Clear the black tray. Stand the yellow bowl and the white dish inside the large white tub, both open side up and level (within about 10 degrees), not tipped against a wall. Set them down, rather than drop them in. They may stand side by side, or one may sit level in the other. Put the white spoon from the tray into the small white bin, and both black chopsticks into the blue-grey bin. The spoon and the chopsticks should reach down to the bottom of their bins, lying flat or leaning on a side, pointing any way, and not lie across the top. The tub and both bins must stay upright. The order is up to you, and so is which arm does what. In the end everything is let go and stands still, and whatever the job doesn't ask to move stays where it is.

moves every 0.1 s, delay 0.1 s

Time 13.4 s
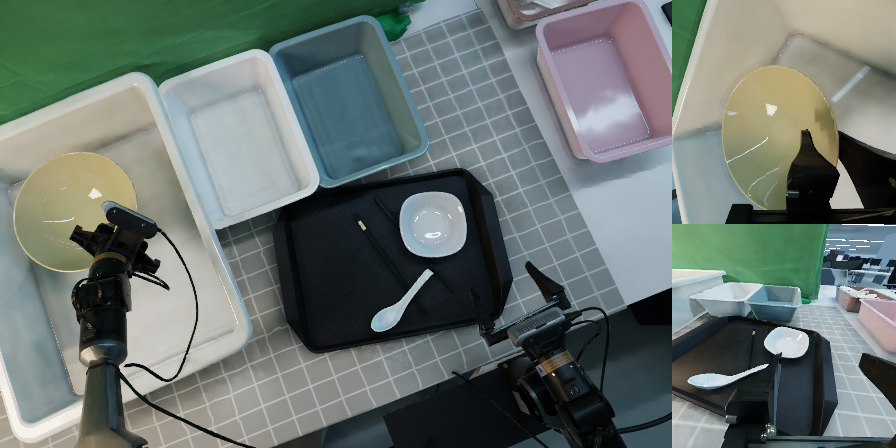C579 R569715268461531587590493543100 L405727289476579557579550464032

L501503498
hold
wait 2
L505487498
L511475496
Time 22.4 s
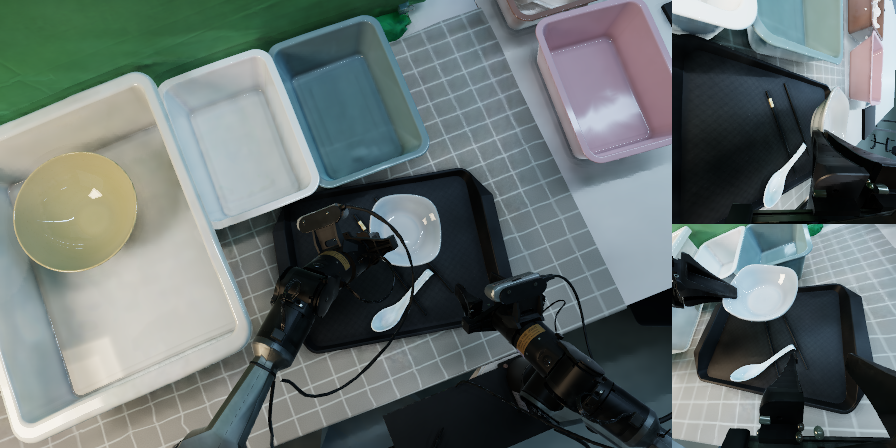C579 R559721266466573560594521528063 L516714283546577544579442519003

R479505498482519498490 L459474488501495497498
R477507494483520497485 L459476486501496497498
R476508493484520496489 L459477485501496497498
R476509491484521495488 L459478485501496497498
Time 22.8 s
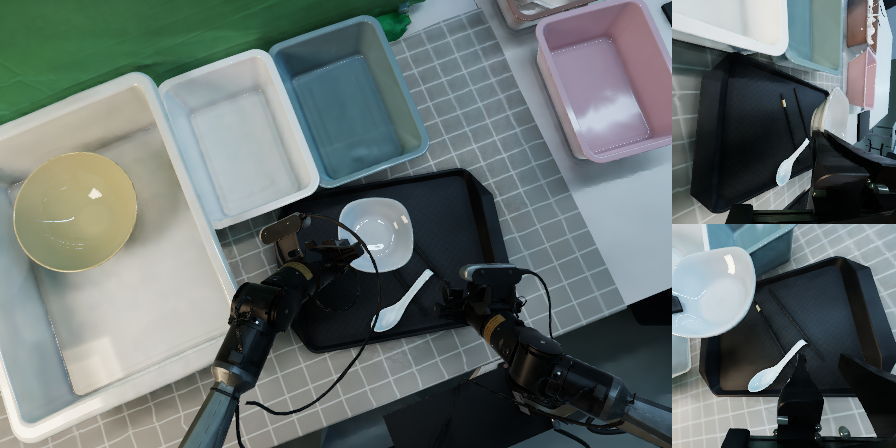C579 R552723264478585549597523504044 L503708279546576546577440523003

R475510490484522495493 L460477485501496497498
R475510488485522494500 L460477485501496497498
R475511487485522494500 L460478484501496497498
R485507491490516496500 L474483488501497498498
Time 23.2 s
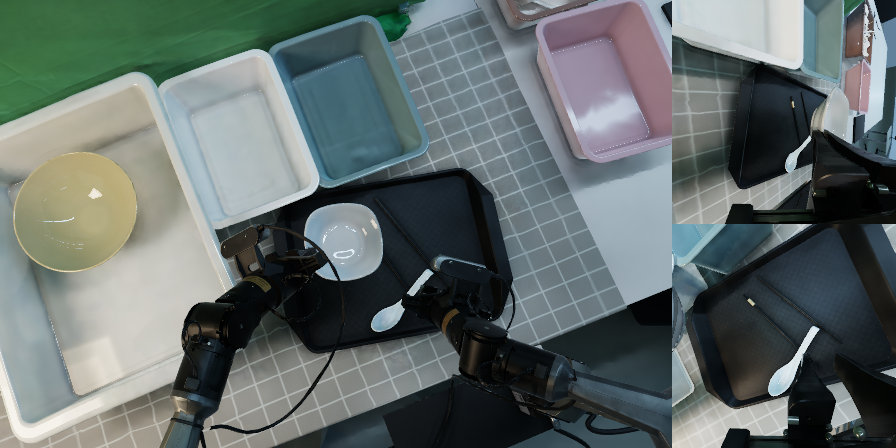C579 R542727261492593536596517479036 L490702275545575548575439526003

R487507491491514496500 L477485489501498498498
R488506491492513495500 L478486490501498498498
R486506491492513495500 L476485490501498498498
R491505494494510496500 L483487493502498498498
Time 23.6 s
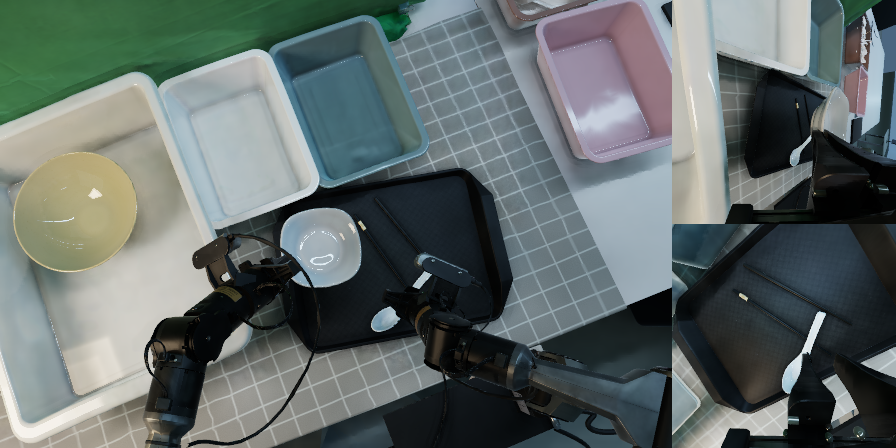C579 R536729258500596527592511463036 L481699272544575550573438528003

R494504495495508496500 L486489493502499498498
R495503496496507496500 L487490493
R495503496496507497500 L487490493501499498498
R496503496497506497500 L489490494
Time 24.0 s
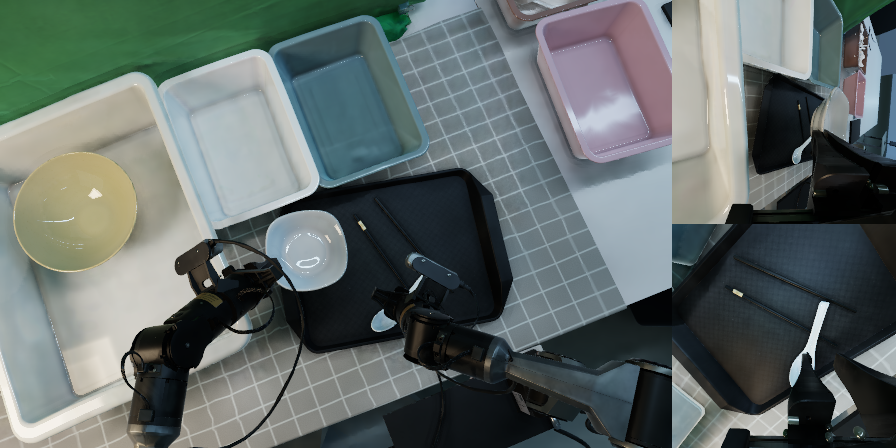C579 R533730256504598521589506455036 L476697270544574551573437529003

R497502496497505497500 L491490494501498498498
R498502497497505497500 L492491495
R498502497497505497500 L491491495
R498502497497505497500 L491491495
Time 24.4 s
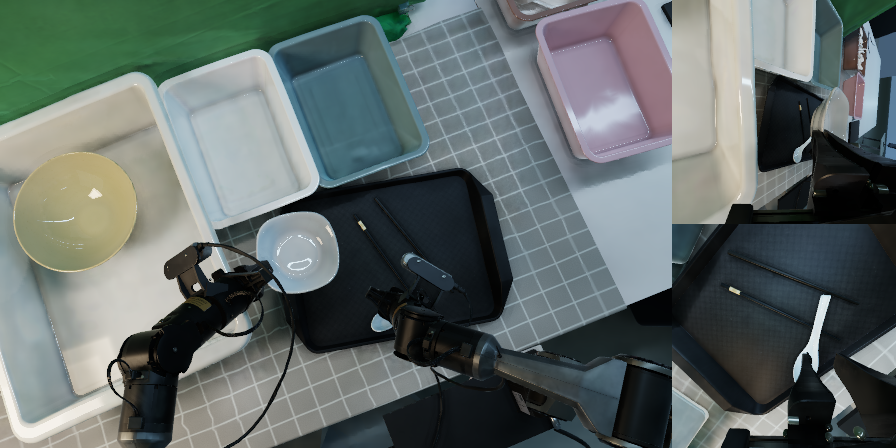C579 R531731255506598518587504451036 L473696269544574551572437530003

R499502498498504497500 L494492495
R501501499499503497500 L497493496
R502501499499502498500 L499493497
R503500499 L500493497
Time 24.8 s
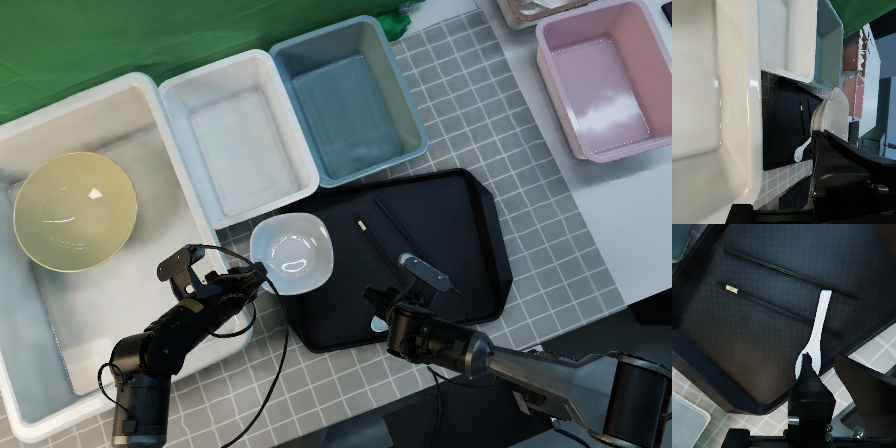C579 R530731254507598516585502448036 L472696269544574551572437530003

R503500499 L500493497
R502500499 L500493498
L500495498
L500497499
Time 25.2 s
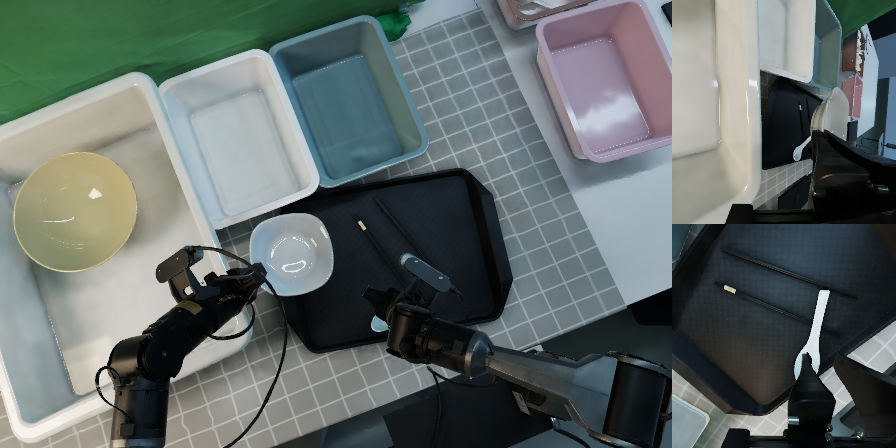C579 R531731254508598516585501447036 L472695268544573552571436530003

hold
hold
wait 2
R503515502500499499500 L486499495500497499498
R507529504500498498500 L471498491500495498498
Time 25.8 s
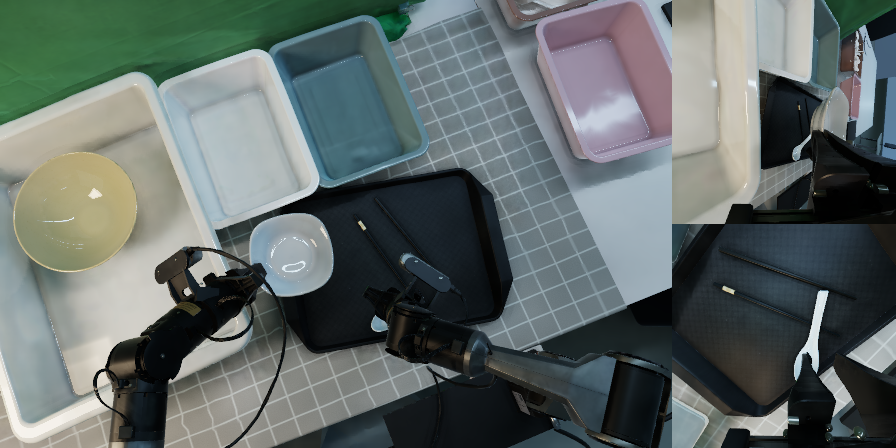C579 R531731254509598515585501447036 L471694268544573552571436530003

R507531504500498498500 L471498490500495498498
R506531505 L469498489500495498498
R505529506 L466497488500495497498
R505527506 L467497489499495497498
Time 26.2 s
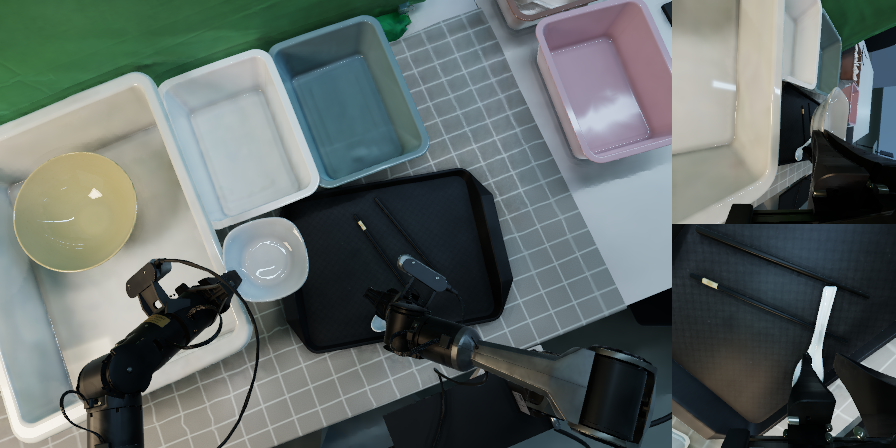C579 R532740254511598514585498448036 L461693265542572555567434534003

R504520505 L466498488500495497498
R503512504 L465498487500495497498
R503506504501499500465 L462500486501495498498
R503504503501499500465 L461502485501495498498
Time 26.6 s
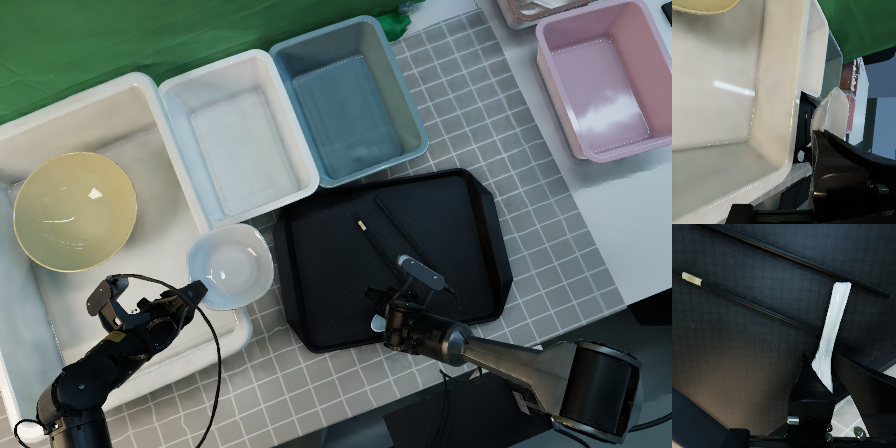C579 R532746255510598515585499448029 L448692261540570559562432539003

R504503502501499500480 L462504485502496499498
R504503502501500500483 L463509485501497499498
R504503502501500499483 L464513485501497499498
R504502502501500499483 L465516486501498499498
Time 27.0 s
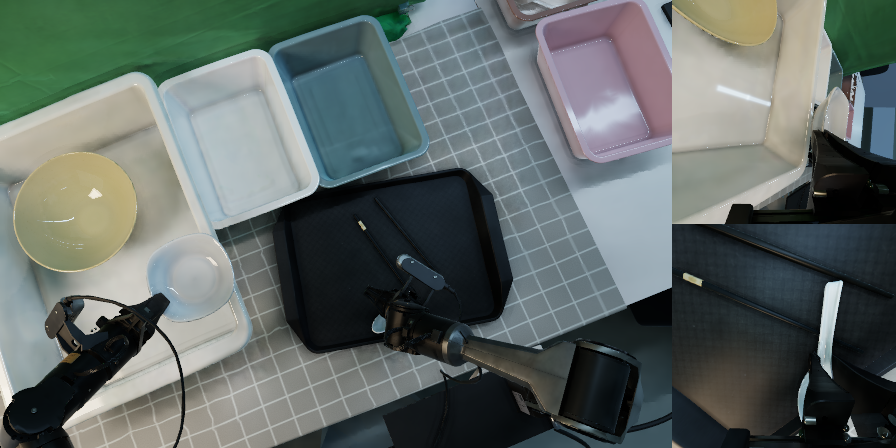C579 R532746256510598515585499448019 L434693256536568563560431541003

R504502501 L465523490
R503502500 L466527494499500499498
R501488501 L471533503499503499498
R498473502500500500490 L475536509498505499498
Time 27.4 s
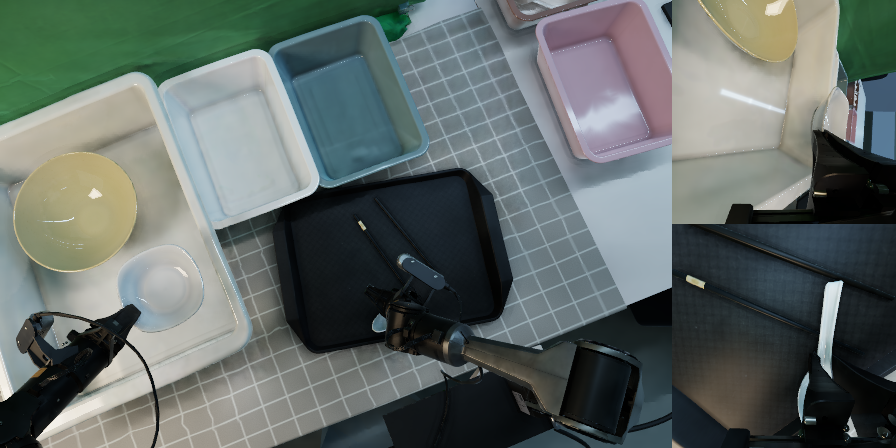C579 R532746256510598516586500448019 L422699253534568565559431541003

R496462502 L478536514499505499498
R488453504501500503490 L481532515499504500498
R483450504501500505490 L484528515500503501498
R482449504501500506490 L487527515500503501498
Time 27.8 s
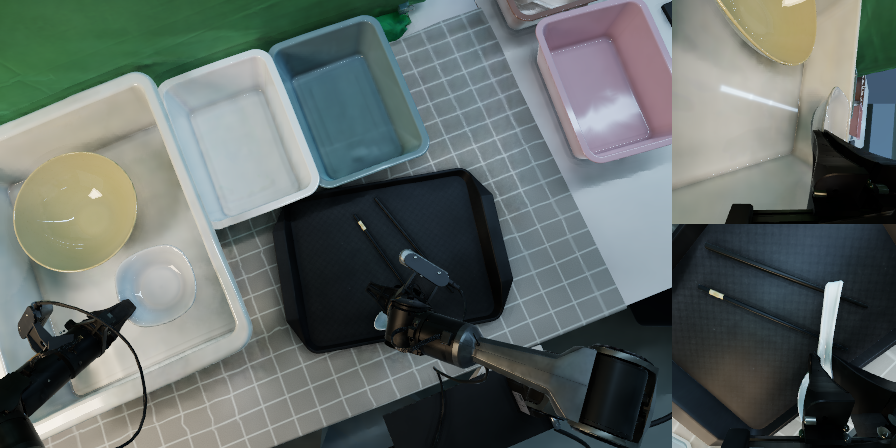C579 R532737257511598517585499448019 L416710256539569561561431539003

R486462502501499505490 L492519511
R483464504502498506490 L494523511500503500498
R479463507503497507490 L495529512500503500498
R480466506503497507490 L496527511
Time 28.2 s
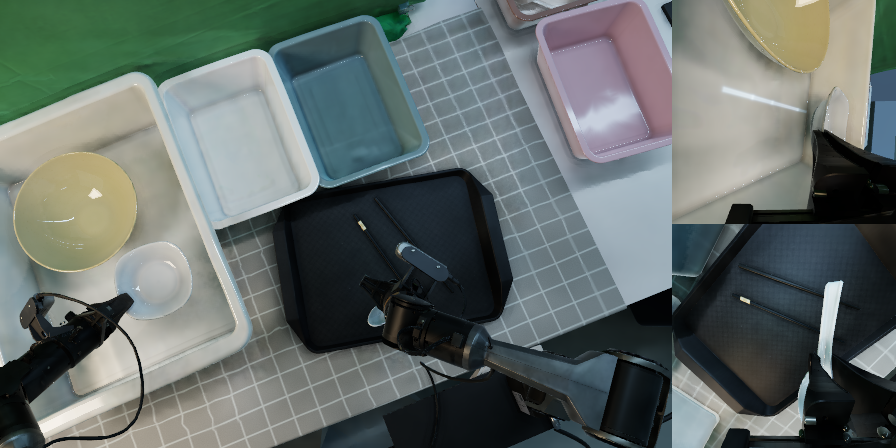C579 R528726259507598519586504448018 L413717259540569560562431538003

R475472513504494506490 L497532508
R470478520506490505490 L499538506
R465481526507487505490 L501544505499502499498
R464484529508486504490 L503541503
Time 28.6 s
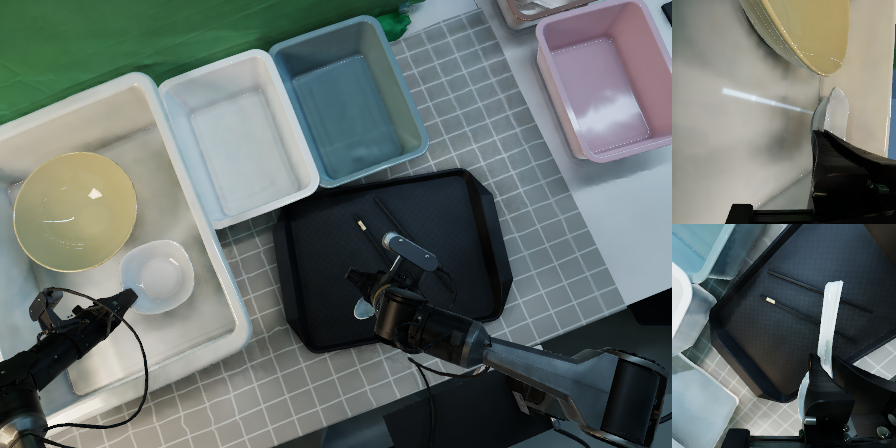C579 R521720264501597524588510454018 L411727261540569560563431536003

R462485530508486504490 L504534501
R461485531508485504490 L504523500
R462486530508485504490 L504516501
R471487522506489504490 L504510501
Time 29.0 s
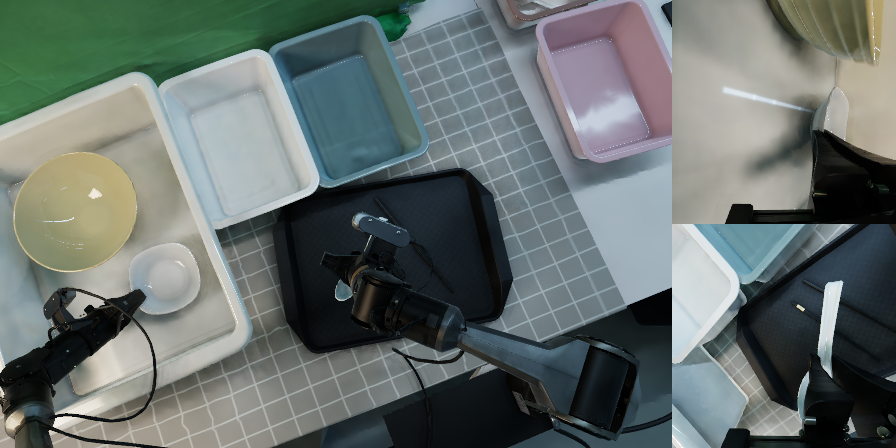C579 R511718274496595530594514468018 L411735261541569560563431536003

R474487519506490503490 L504508500498500499521
R477487517506491503490 L505507500498500499521
R477487517506491503490 L505507500498501499514
R479488515505492504490 L505506500
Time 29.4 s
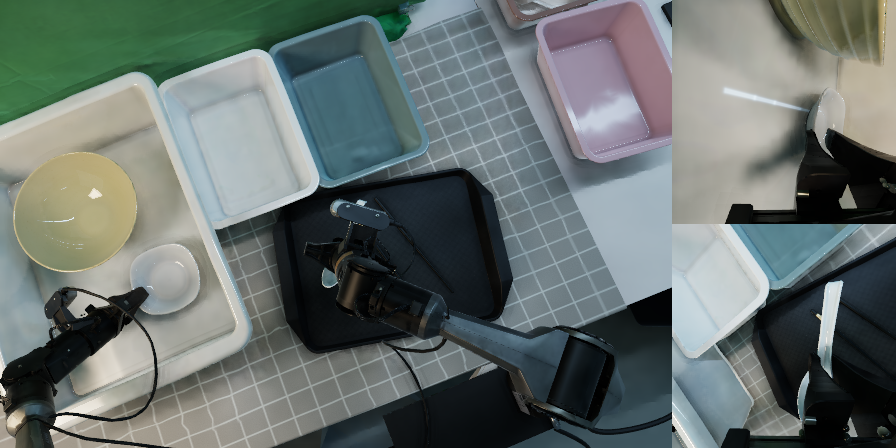C579 R505718280493594534596515479018 L411736261541569560564432536022

R481488513504494504490 L504506500
R483488510503495504490 L503506499
R484488509503495503490 L502505499
R487488506503496503490 L501503499
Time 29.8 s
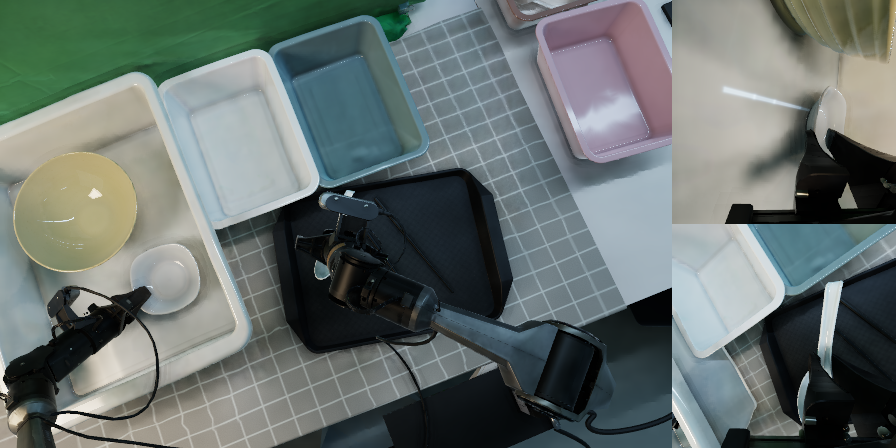C579 R501718283490593536597516484018 L412737262541569559564432536022

R487488506503496503490 L501502499
R487488507503496504490
R486487508503496504490
R487487507503496504490
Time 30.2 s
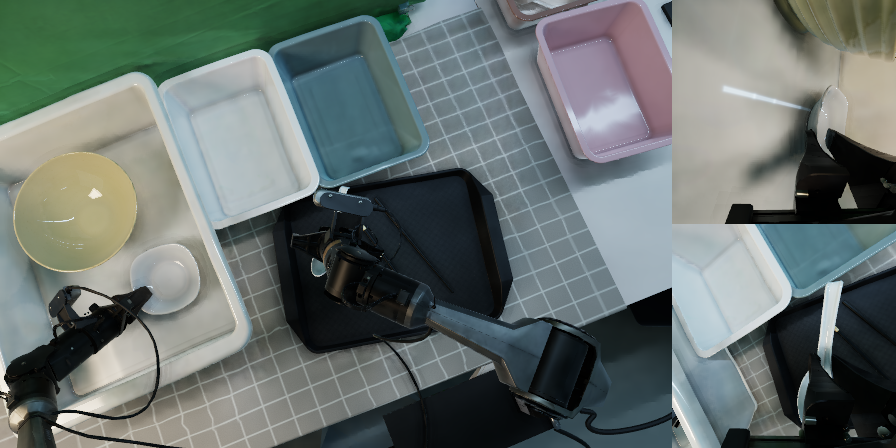C579 R500718285489592537598516487018 L412737262542569559563432536022

R489488504503497503490
R491488503502498503490
R492488502502498503490
R492488501502499504490
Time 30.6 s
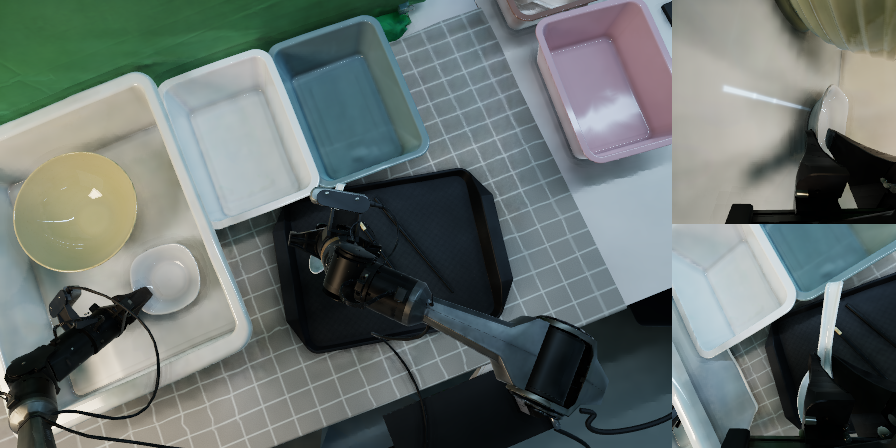C579 R499718286489592538598517489018 L412738261542570558564432536022

R492488501502499504490
R493490501501499503490
R495492500
R497495499
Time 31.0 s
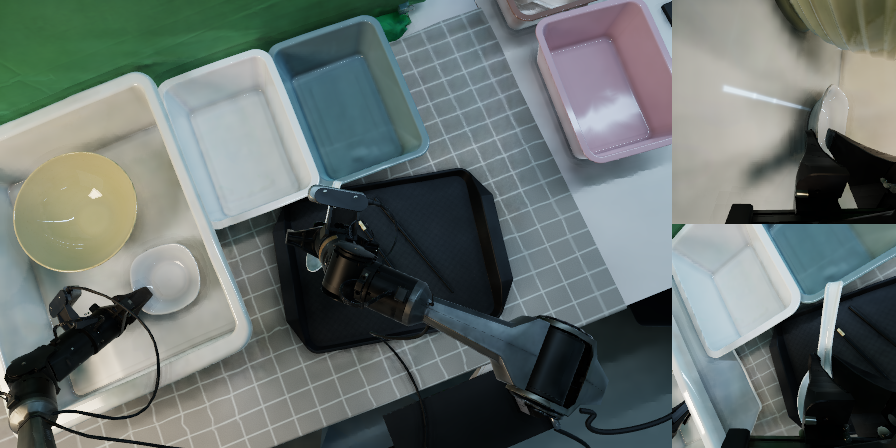C579 R497716287486591539598519490018 L412738261542570558564432536022

R499498498
R500499498
hold
R490498510502495501490 L497491499
R480498522504491501490 L495482498
R476499527505489501490 L493476498
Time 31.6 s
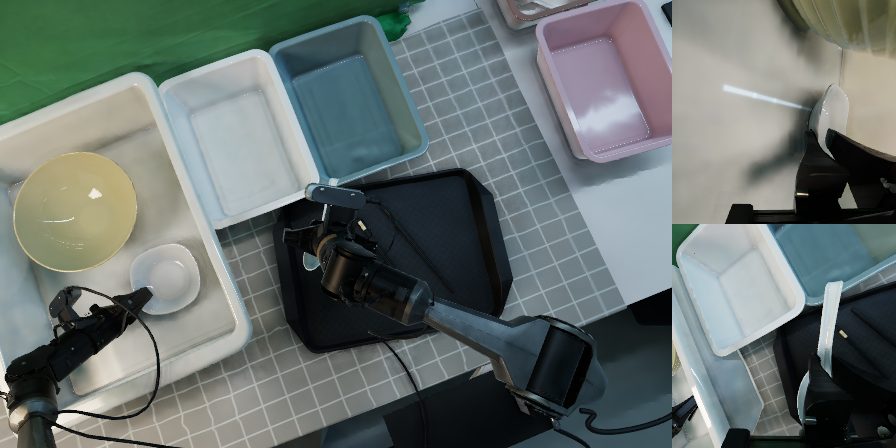C579 R495714288484590540598520493018 L412738261542570558563432537022

R474503531506489501490 L496464499506500502500
R472504533506488500490 L498456499509500504500
R470503535507487501490 L501452499512501505500
R470503536507487501490 L504454499514501506500
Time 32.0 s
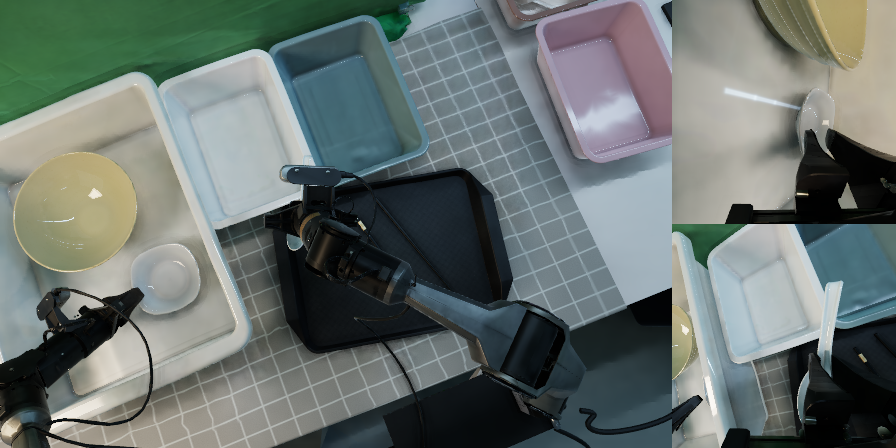C579 R486713298477587543597521508018 L411729261540569560565432535022

R470503535507487501490 L506458498515501506500
R470502535507487502490 L507460498516501507500
R470502535507486503490 L505459498517501506500
R470502536507486503490 L503458498518501506500
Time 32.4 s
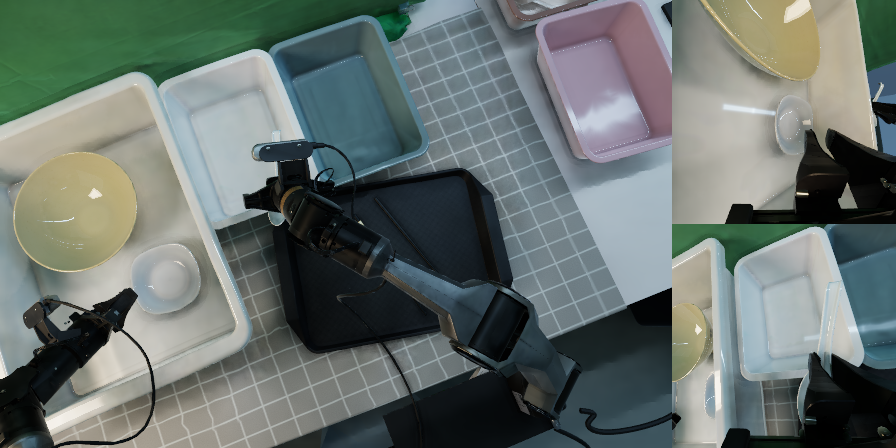C579 R475713309469583546595522524018 L412717260535563569570433525022

R471502536507486504490 L501458497518501506500
R470506534509485504490 L502458497518501506500
R470510531511483504490 L502458497518501506500
R470519522514482503490 L503459497517501506500
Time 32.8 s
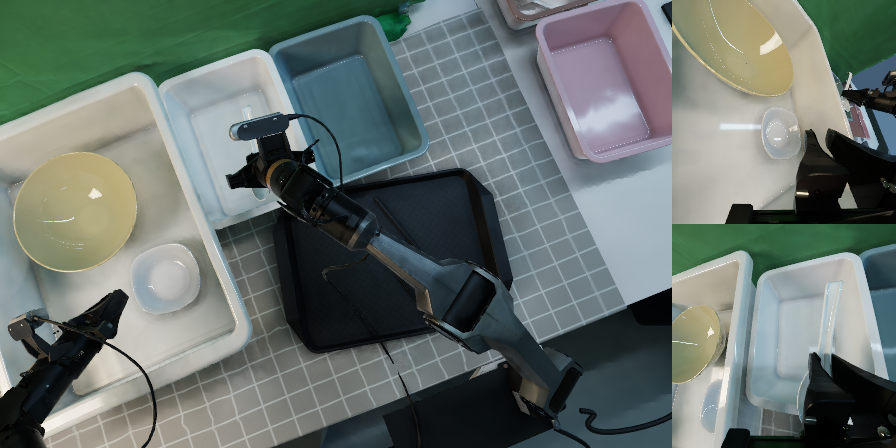C579 R465714320458578547588523542018 L413706259532552579574434513022

R471527514515481501490 L503459497517500507500
R474535506513484500490 L503464497515500506500
R478543501510487498490 L503468497514501505500
R481546498507489497490 L502473497512501504500
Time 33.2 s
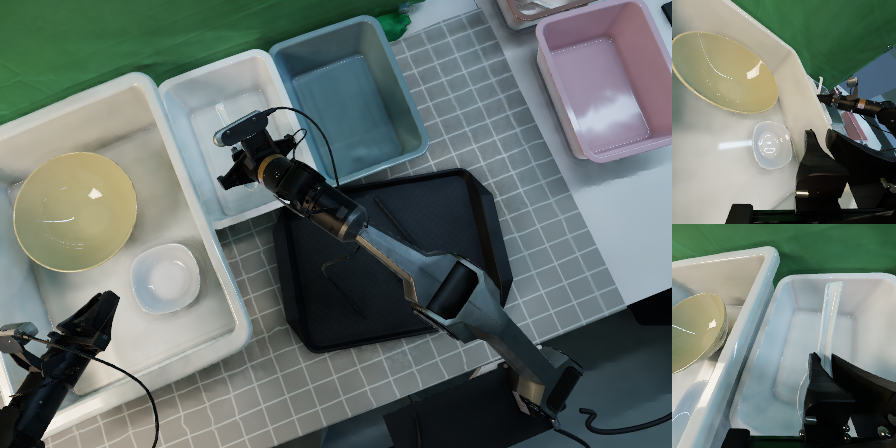C579 R457721325448570549578516561018 L413696259529541586578438504022

R485548500503493497490 L502480497509501503500
R487548503500496496490 L502485498506501502500
R491536503499498497490 L502489499504501501500
R495521502 L502491499503500501500
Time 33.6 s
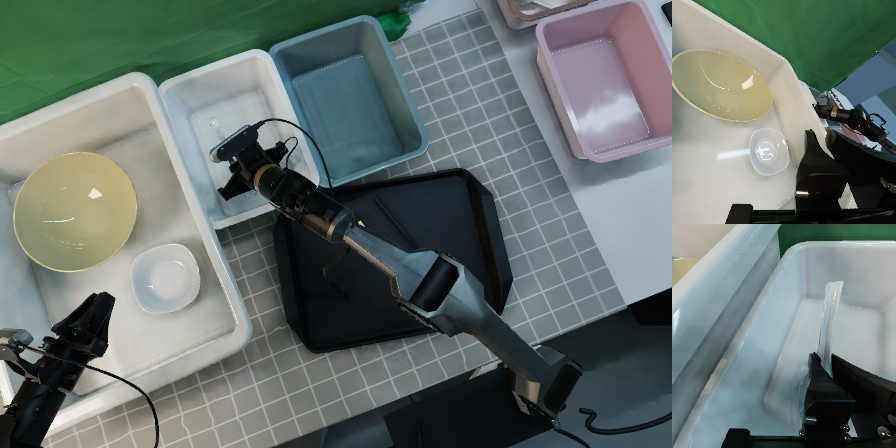C579 R452736326447570547573510567018 L413693258528537589579439500022

R498510500 L502491499503500501500
R498503500499500501515 L501491499503500501500
R498502500499500501515 L500493499
R498502500499500501512 L500495499
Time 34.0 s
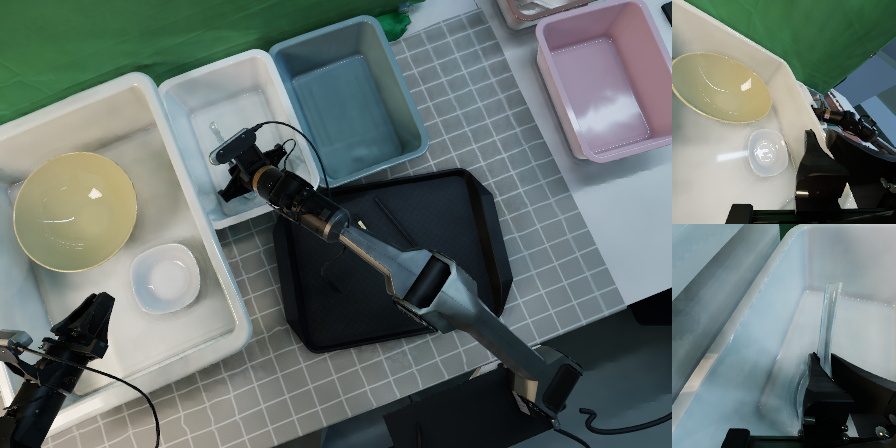C579 R452739326447571547573509568025 L414691258528535589580439499022

R499504499 L500497500
R500506499
R500505499
R503491497501501501500
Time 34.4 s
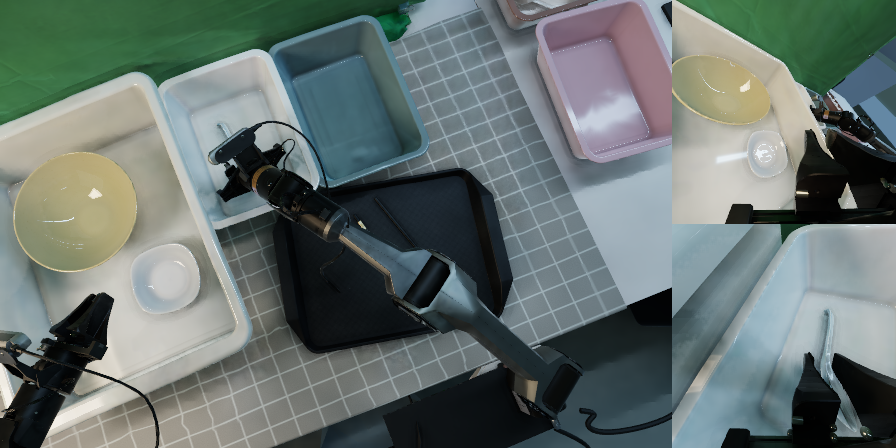C579 R451739326447571546573510568031 L414691258528535590580440498022

R505477496502501503500
R509463498501502502500
R511452504500503501500
R512454505499503500500
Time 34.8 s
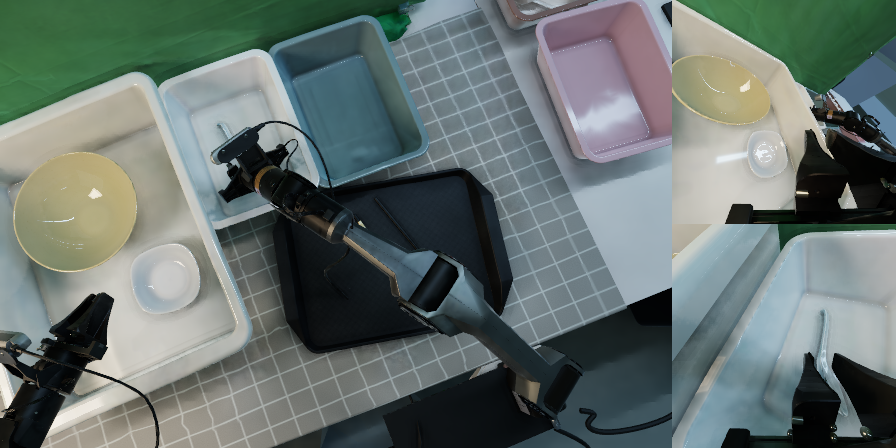C579 R453734325447571547574511567031 L414691258528534590580440498022

R521459501495503495500
R528462497492503492500
R532465495490503490500
R535471487490503489500
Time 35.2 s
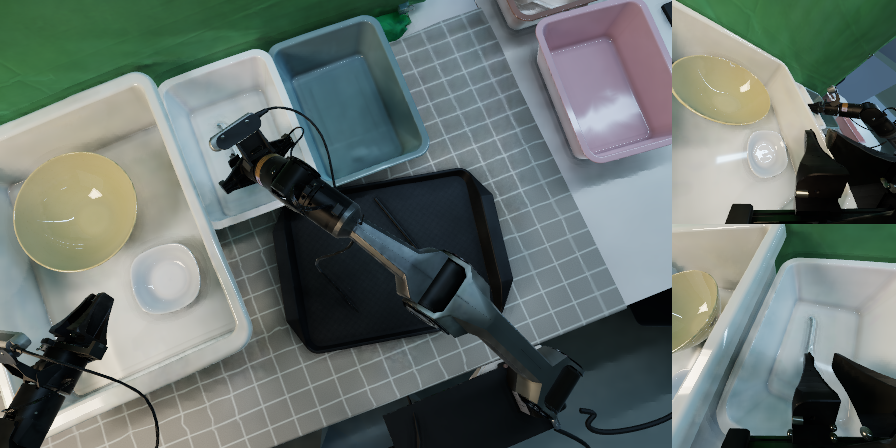C579 R458722324452576544576510564031 L414690258528534590580440498022

R537479480490503488500
R536489478490503488500
R537495475492503489500
R538499473494503490500
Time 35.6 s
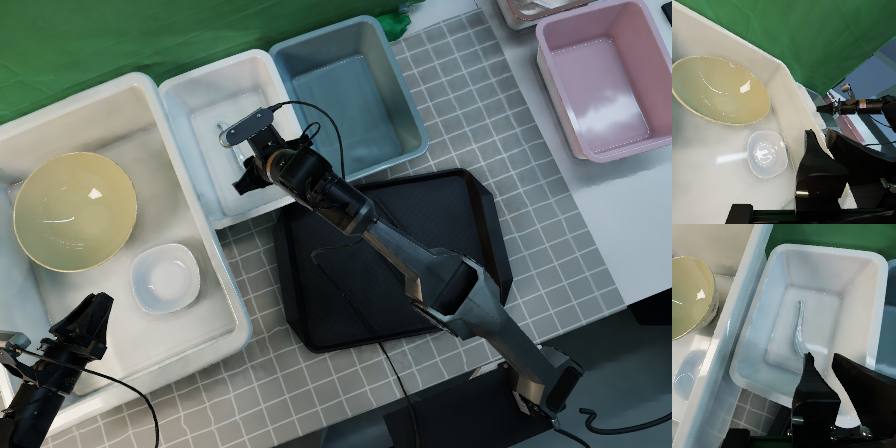C579 R469715318463585536578508562031 L414690258528534590580440498022

R535501474496503491500
R533502476499503494500
R533503475500502495500
R532504477501502496500
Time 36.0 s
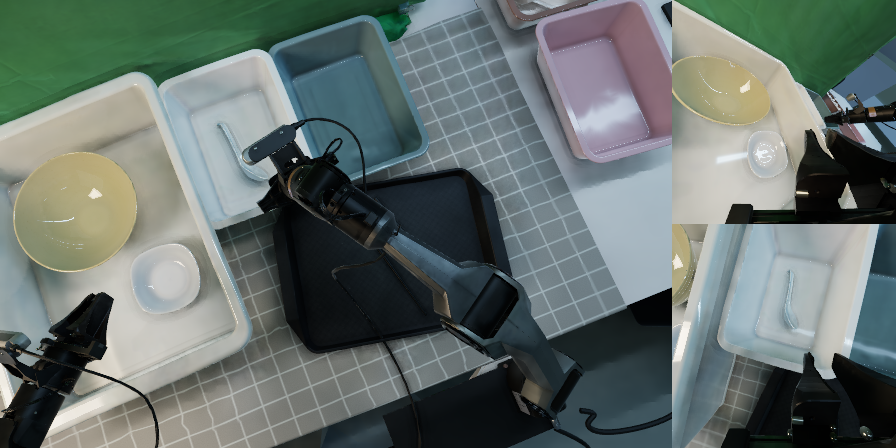C579 R481716309473591532580503559031 L414690258528534590580440498022

R532505477501502497500
R532506477
R531506477501501499500
R531507477
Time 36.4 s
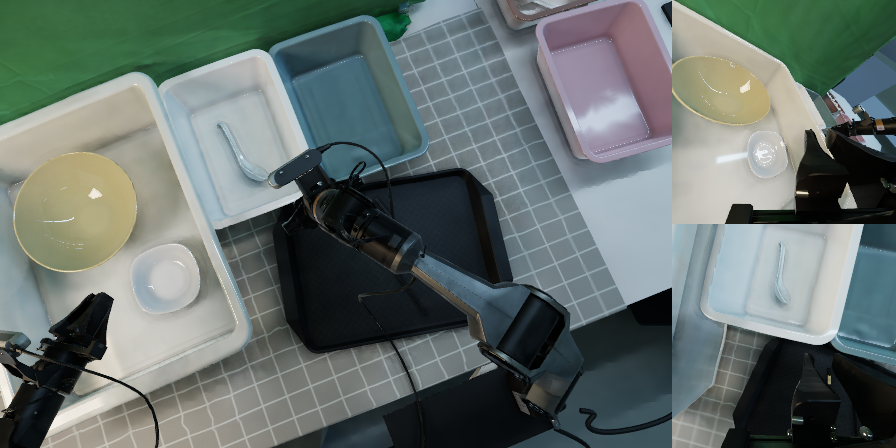C579 R492718300478592531581500558031 L414690258528534590580440498022

R532508476
R531508477501500500500
R531509477
R532509476
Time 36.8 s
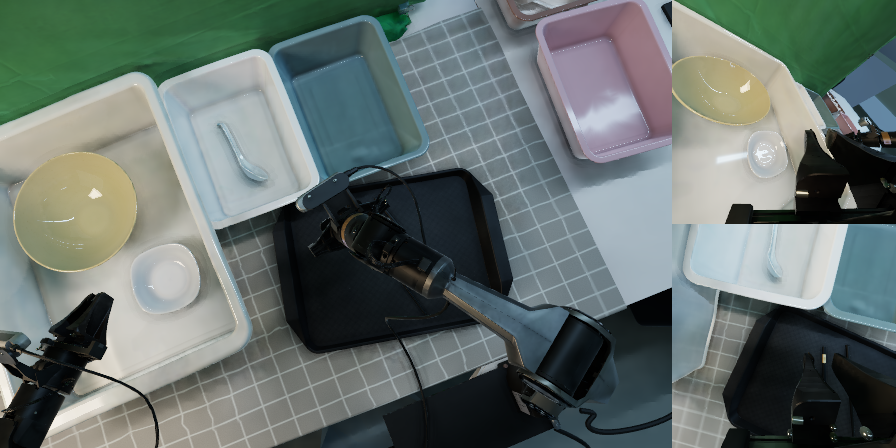C579 R503721292478593531581500558031 L414690258528534590580440498022

R531509477
R531510476
R532511476501501501500
R531511476
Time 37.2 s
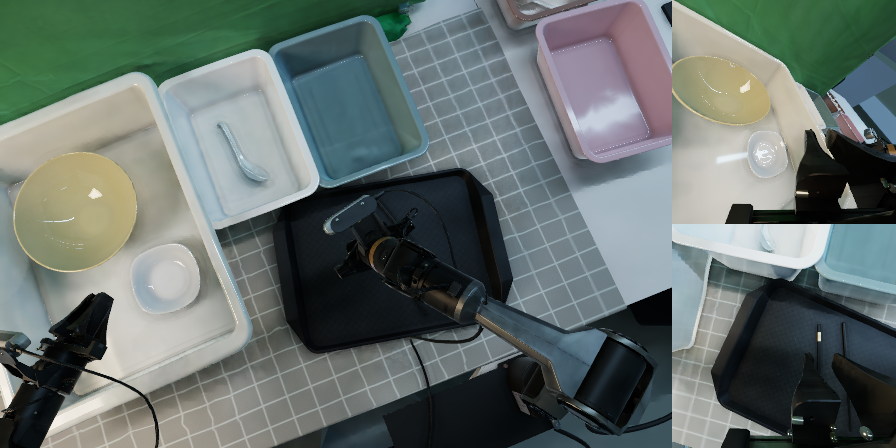C579 R513724284478593531581500558031 L414690258528534590580440498022

R530512477
R526511479
R523510482
R520508486
